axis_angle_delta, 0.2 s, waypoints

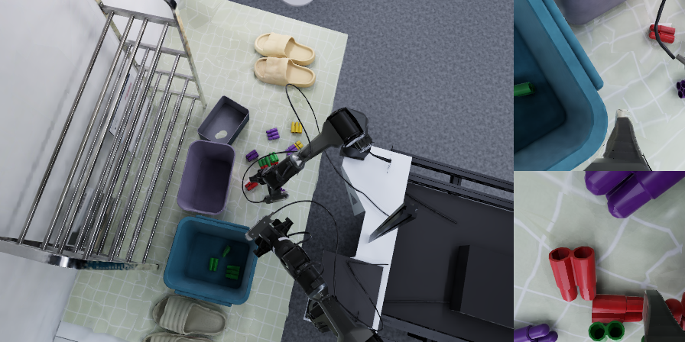R 284 -104 40, 17 -27 -95, 88 48 3, 24. L 244 102 192, 43 -36 -83, -51 -85 11, 46. Camera 239 219 1309, 6 -25 -97, -97 -26 0

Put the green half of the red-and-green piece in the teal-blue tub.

right position: -0.3 0.4 4.5; rotation: 0.54 -0.82 0.20 4.7; gripper: 0.0
left position: -0.6 -1.2 0.9; rotation: -0.50 -0.50 -0.71 4.3; gripper: 4.5
